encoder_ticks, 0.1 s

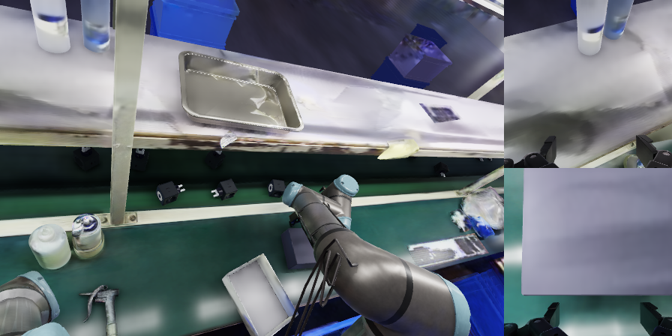R joints -101 -114 -104 -51 90 -26, 545 -549 51, 1 0 -100, -25 97 -1, 87. L joints -45 -62 -84 -105 69 -137, 376 360 564, 47 -3 -88, -2 -100 3, 88. Camera -3 -12 949, 62 -26 -74, 6 -92 38
895,750,862,1464,3069,1757,87,1539,1339,1095,854,2834,487,88

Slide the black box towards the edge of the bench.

870,790,780,1500,3068,1701,87,1539,1339,1095,854,2834,487,88
